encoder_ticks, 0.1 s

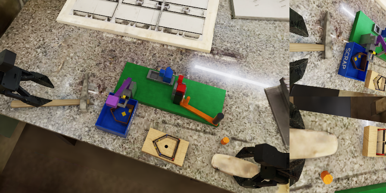R joints 87 -111 -54 -112 -36 16 34, 355 -223 15, 1 46 -89, 100 -1 0, 63. L joints -18 82 -36 -76 36 -9 -66, 407 450 94, 20 -60 -77, -95 -30 -2, 48. Camera 168 42 796, 41 12 -90, 27 -96 0
3033,784,1434,777,1634,2230,2437,63,1838,2984,1641,1180,2459,1944,1296,48

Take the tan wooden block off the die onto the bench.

3036,781,1433,779,1631,2228,2435,22,1838,2984,1641,1180,2459,1944,1296,49
